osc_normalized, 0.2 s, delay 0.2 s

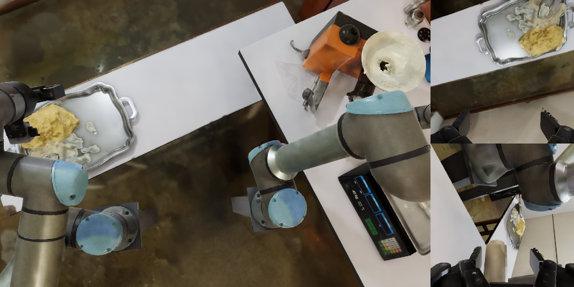R 226 -536 344, 2 91 -41, 25 40 88, 64. L 373 343 610, 45 1 -89, -2 100 0, 87. Camera 62 -4 1407, 16 -8 -98, -13 -99 6

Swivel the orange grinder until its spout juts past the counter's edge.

[0.016, 0.068, 0.011, -0.002, 0.002, -0.035, -0.47, 0.000, 0.000, 0.000, 0.000, 0.000, 0.000, -0.99]
